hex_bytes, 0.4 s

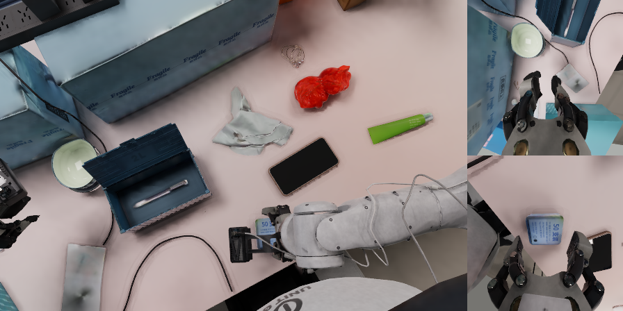R 91 882 -21, -21 98 -1, -8 0 100, 93. L -380 711 18, 33 90 28, 66 0 -76, 20. Camera 919, 0 98 17, 100 0 0

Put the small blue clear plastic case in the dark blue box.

8047F88BA7FC7FE7FE3B5805801802800800800D53
